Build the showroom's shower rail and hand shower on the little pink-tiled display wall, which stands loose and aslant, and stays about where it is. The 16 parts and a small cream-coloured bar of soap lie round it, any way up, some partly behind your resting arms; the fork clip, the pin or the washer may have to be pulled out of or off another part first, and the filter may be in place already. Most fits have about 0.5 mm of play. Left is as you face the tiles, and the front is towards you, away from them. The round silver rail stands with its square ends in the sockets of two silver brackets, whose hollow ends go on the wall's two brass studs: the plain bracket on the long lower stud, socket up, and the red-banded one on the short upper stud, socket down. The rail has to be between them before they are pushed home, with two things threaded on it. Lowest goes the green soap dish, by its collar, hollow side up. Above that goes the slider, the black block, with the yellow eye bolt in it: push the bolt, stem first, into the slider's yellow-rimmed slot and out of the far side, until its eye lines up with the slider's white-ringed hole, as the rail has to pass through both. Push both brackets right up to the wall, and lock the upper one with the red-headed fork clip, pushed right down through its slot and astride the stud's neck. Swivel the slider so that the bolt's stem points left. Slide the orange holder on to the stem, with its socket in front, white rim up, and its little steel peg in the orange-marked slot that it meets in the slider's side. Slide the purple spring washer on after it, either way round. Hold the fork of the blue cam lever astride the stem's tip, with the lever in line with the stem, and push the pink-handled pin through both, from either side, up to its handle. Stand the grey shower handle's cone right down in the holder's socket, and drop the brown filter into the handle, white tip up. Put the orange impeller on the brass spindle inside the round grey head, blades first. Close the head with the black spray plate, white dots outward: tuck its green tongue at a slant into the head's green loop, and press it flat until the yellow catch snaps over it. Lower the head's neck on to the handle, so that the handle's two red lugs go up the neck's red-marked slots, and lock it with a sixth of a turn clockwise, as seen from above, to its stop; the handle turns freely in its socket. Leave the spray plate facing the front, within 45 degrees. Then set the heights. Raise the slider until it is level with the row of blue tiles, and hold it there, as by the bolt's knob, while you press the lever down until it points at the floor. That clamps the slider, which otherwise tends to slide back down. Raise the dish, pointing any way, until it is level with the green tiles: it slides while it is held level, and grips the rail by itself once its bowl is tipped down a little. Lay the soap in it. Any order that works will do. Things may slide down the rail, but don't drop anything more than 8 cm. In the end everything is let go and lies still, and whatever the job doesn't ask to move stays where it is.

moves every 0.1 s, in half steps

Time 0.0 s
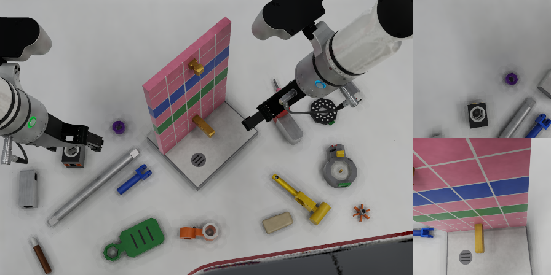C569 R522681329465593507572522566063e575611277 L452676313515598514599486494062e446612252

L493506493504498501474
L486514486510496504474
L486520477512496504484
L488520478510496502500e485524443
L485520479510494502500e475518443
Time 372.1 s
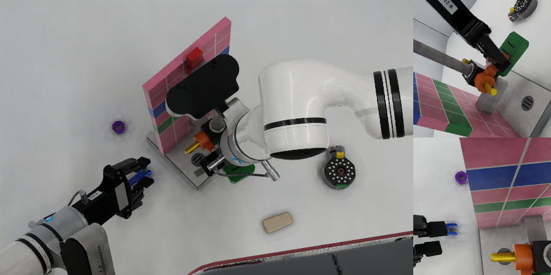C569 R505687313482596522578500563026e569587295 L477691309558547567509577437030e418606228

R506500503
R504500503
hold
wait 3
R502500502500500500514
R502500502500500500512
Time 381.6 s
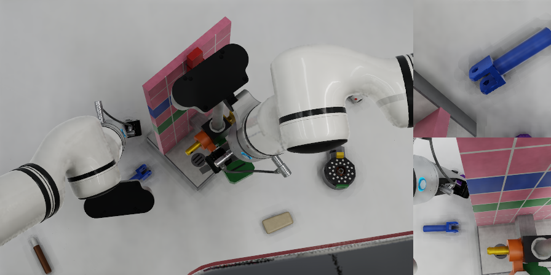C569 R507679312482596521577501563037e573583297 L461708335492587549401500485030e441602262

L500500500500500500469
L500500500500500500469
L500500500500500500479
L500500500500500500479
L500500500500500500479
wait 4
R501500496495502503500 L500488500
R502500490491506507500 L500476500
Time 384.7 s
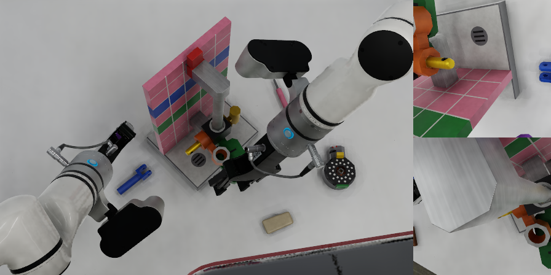C569 R509681299455587480583549526037e590592291 L466690324512573567430554453022e423610233

R504504487483510503500 L507496481505488481490
R503502484481508505500 L510492479506484475490
R504504488485506504500 L510496479503488480490
R503502494494504501500 L507494481503488480490
L510492479504486474490
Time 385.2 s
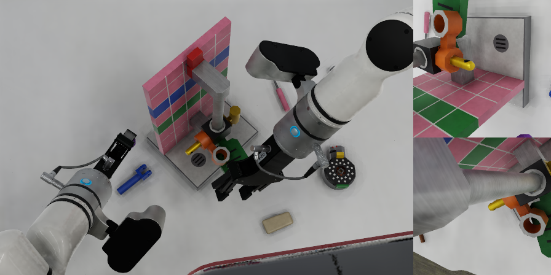C569 R509681296452583473583553517037e591594290 L469689320518568571447568449022e425613221

L507496481503490480490
L507496481503488480490
L514494480505486472490
L511498482502490478490
L507500483502490478490
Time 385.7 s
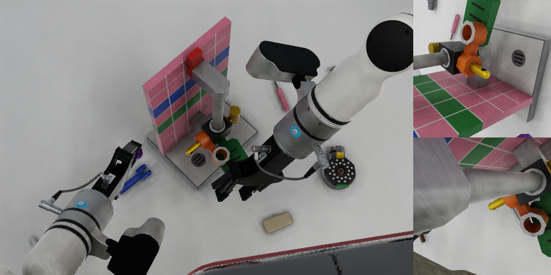C569 R509681296452583473583553517037e591594290 L472688315524562575467578447022e429614210

L510496479503486472490
L507500483501490480490
L509500485502490478490
L513496484503488470490
L516500478500486465490
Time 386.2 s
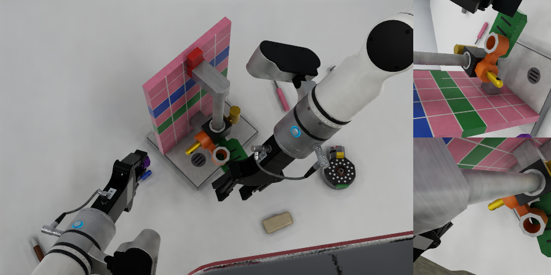C569 R510681296452583473583553517037e591594290 L475687311530554579491584446022e433615203

L517498481500486465490
L519498485500488465490
L518498487500488464490
L520496491500490464490
L521496493499490467490
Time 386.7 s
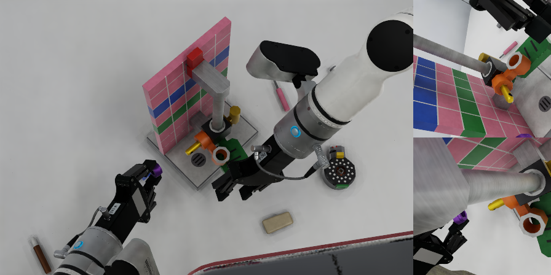C569 R510681296452583473583553517037e591594290 L480686308537543582524581447022e435616201

L514496498499494480490
L514498500499496480490
L514498502500496478490
L516496503499496480490
L512496504500498486490
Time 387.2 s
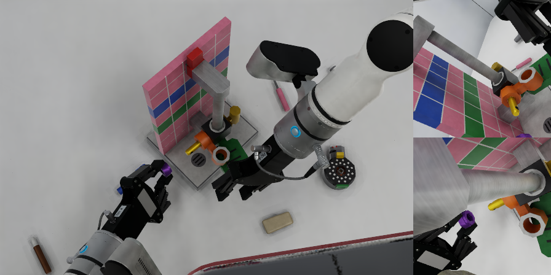C569 R510681296452583473583553517037e591594290 L484686308541537583540575447022e437617204

L509498506499498492490
L509498506
L511498506501500496490
L509498508501500494490
L507500505
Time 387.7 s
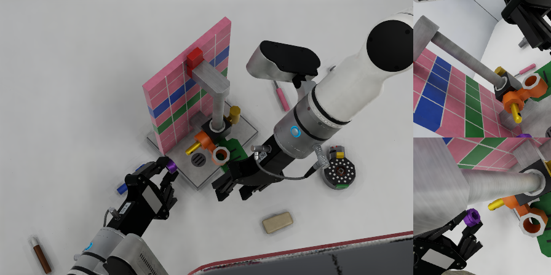C569 R510681296452583473583553517037e591594290 L486686309542535584544573447022e438618205

L507498505501498496490
L506498503
L503498505
L501500504
L503500505
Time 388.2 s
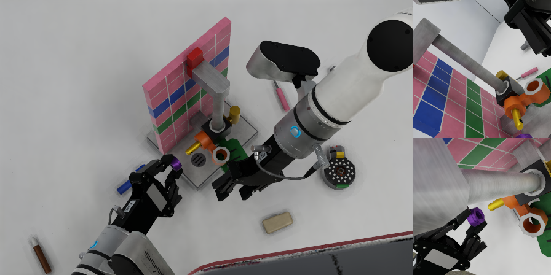C569 R510681296452583473583553517037e591594290 L488685310542534584545572448022e439618206

L503500505
L501500504
L501500506
L501500504
L501500504
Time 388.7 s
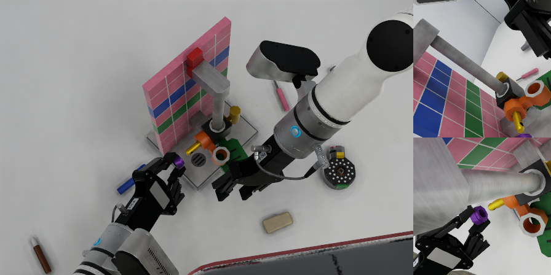C569 R510681296452583473583553517037e591594290 L489686311542534584545572448022e439619207

L501500504
L501500504
L501500504e493500507
L501500504e492498509
L501500504
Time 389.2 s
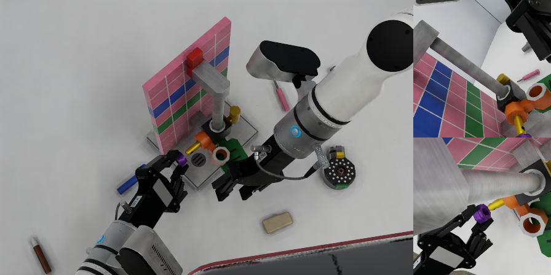C569 R510681296452583473583553517037e591594290 L490685312542534584546572448022e439619208

hold
hold
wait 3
L502500502500500502490
L501500504
L501500504
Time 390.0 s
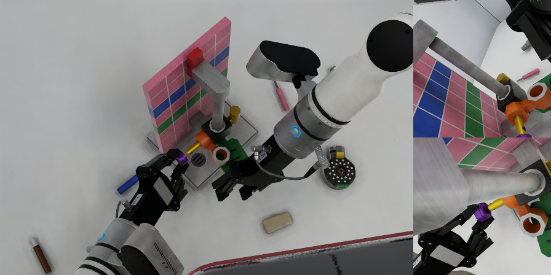C569 R510681296452583473583553517037e591594290 L490685312542534584545573448022e439619208

L504500503
hold
L502502502
L502500502
L504500503
hold
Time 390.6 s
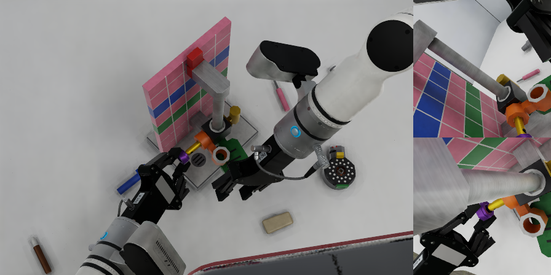C569 R510681296452583473583553517037e591594290 L491686313542535584545572448022e440619209

L504500503
L504500503
hold
L502502502
hold
L502502502
L502502502
L504502503e494500509
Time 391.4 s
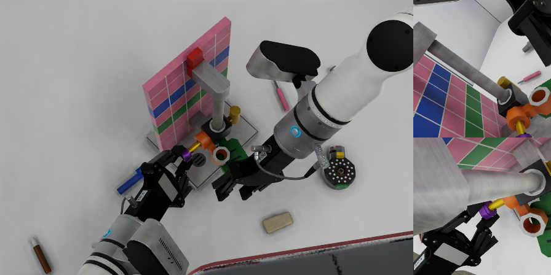C569 R510681296452583473583553517037e591594290 L492685314542534584545573448022e440620209

L503502505e494500511
L501502504
L502500502
L502500502
L502500502
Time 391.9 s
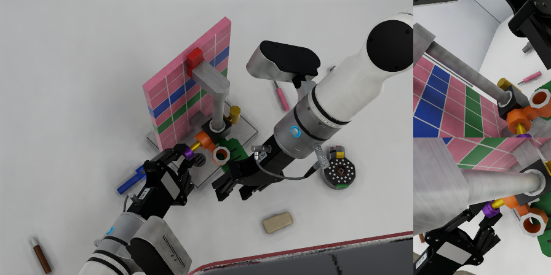C569 R510681296452583473583553517037e591594290 L492685314542534584545573448022e440620211

L504500503
L503502505
L503502505
L504500503
L504500503
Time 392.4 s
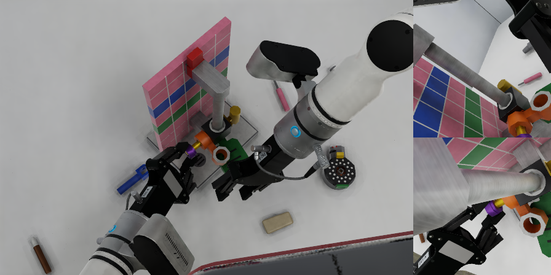C569 R510681296452583473583553517037e591594290 L493686315542534584545573448022e440620211

L503500505
L503500505
L504502503
L504502503
L503502505
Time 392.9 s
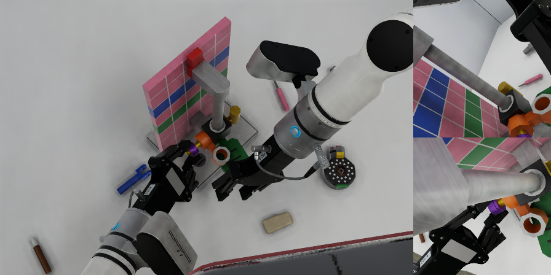C569 R510681296452583473583553517037e591594290 L494685316542534584545573448022e441620212

L503500505
L504500503
Le492498509
L504500503e492498511
L501500504
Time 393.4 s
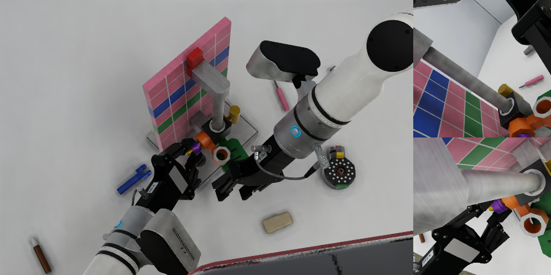C569 R510681296452583473583553517037e591594290 L495685317542534584545572448022e441620213

L501500504
hold
L502502502
L504502503
L504500503
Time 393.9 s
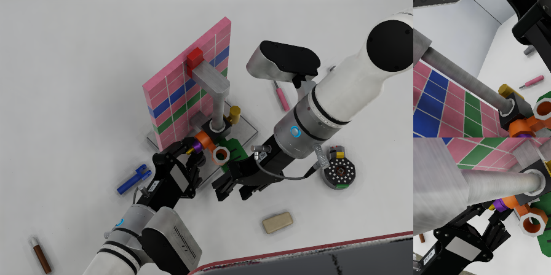C569 R510681296452583473583553517037e591594290 L496686317542534584545573448022e441620214

hold
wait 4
L502500500500500500514
L500500500500500500512
L500500500500500500510
hold
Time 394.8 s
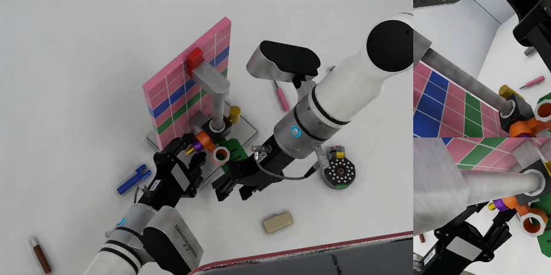C569 R510681296452583473583553517037e591594290 L496685317542534584545573448032e441620213

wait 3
L495496491
L489492480
L484494473
L487500480
L489498480498498502500
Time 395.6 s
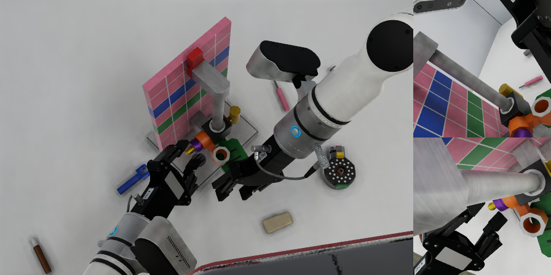C569 R510681296452583473583553517037e591594290 L494683313542534584545573448032e439619209

L488494476496498501500
L482494473494496501500
L485500479496496501500
L483500483490492500500
L479498480486490502500
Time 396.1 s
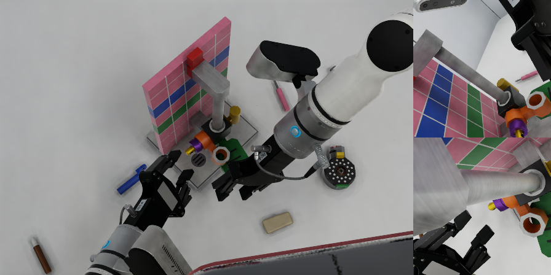C569 R510681296452583473583553517037e591594290 L491682309538539584547570446032e439617201

L475496478484488501500
L478504476484490499500
L479500480486490498500
L477500482484490499500
L475500482482488499500
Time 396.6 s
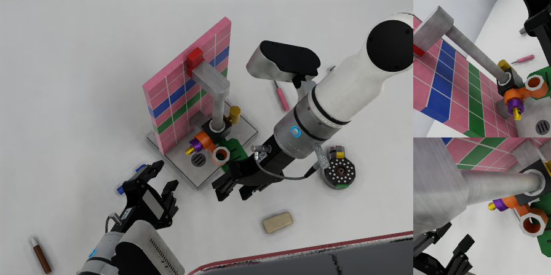C569 R510681296452583473583553517037e591594290 L485681304530551581552562441032e443615192

L479500482484490497500
L478502484485492495500
L474502487485492493500
L472504487485494495500
L472506485485494495500
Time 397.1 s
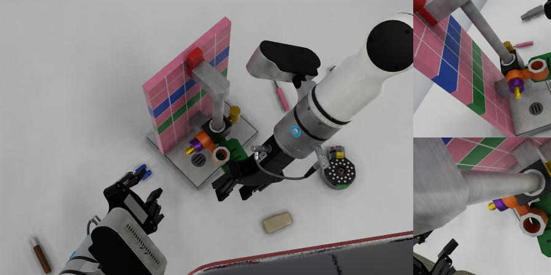C569 R510681296452583473583553517037e591594290 L478681301527560575559551438032e444614189

L483504491490496496500
L483506495491498494500
L476508496489498492500
L470508499487500492500
L472510497488500490500
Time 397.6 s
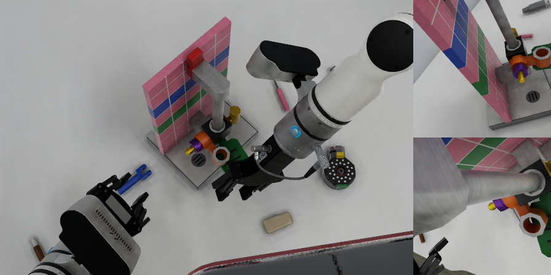C569 R510681296452583473583553517037e591594290 L473683300530565570564540435032e437612192

L476508498491500494500
L476512496491500494500
L478514498489502490500
L472518499490504488500e421466546
L469516501490504488500
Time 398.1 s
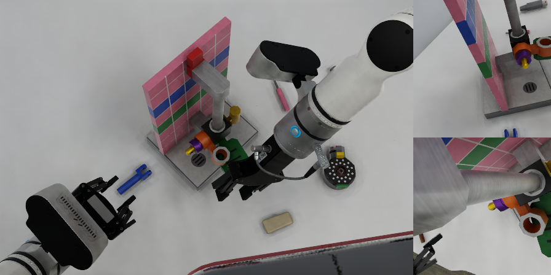C569 R510681296452583473583553517037e591594290 L468686299537568563566528431032e423608200

L469514501491500492500
L471514503493502493500
L478520498494504489500e453464553
L463518504492500488500e488492524
L473516502490498486500
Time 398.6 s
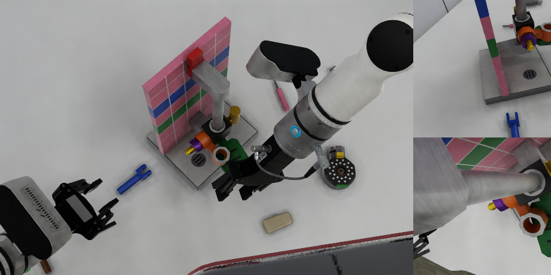C569 R510681296452583473583553517037e591594290 L461690299544569558565519427032e413602209

L486516498490498486500
L493516495492500488500
L490514496495500491500
L493514495497502493500
L493514495497502493500
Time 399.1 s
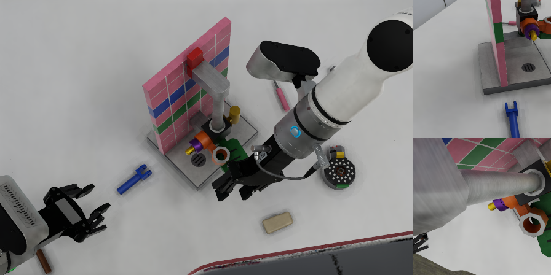C569 R510681296452583473583553517037e591594290 L457694298550568554566511426032e416605210

L494510497497502493500
L494510497497500493500
L496508497497500495500
L496508497497500495500
L496506499
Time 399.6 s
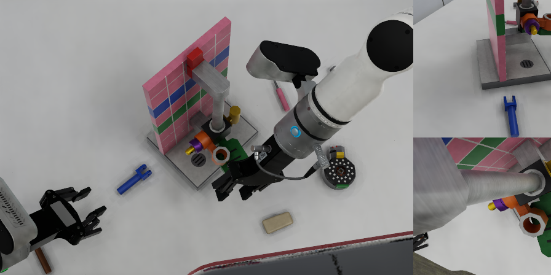C569 R510681296452583473583553517037e591594290 L456696297553567552566507425032e417607213

L496508497498502498500
L496506497499502496500
L496506499
L498506500
L500504500498500498500
